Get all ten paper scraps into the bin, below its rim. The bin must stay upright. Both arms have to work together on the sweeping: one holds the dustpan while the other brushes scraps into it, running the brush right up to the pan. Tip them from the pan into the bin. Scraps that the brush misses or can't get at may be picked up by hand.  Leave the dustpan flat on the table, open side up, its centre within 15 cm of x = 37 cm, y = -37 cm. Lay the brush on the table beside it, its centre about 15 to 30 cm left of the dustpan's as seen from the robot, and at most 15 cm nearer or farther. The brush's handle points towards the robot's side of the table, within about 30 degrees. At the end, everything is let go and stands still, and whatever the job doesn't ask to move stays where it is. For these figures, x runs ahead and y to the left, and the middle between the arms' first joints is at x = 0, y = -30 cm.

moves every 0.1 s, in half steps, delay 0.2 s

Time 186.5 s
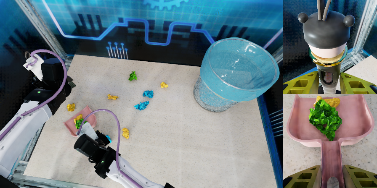C562 R442676288452571552575503566025 L400624341428535560564499577023

R484508528503506504490 L488532487492496503490
R484508528505506505490 L488526487494496503490
R485508526505506507490 L488522489494496503490
R485510526507506507490 L488522487494496503490
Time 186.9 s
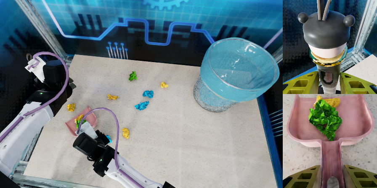C562 R442677288454573550575502566025 L400627341428535560563499577023

R485510526507506507490 L488520487494496503490
R485510526507506507490 L488520487494496503490
R487508524505504507490 L490516489494496503490
R493506519505504507490 L493508493
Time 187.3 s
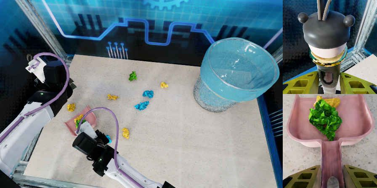C562 R442677289454573550575502566024 L399628341427535559563500578023

R496502513503504504490 L497502496
R497500506 L500504498
R499498504
hold
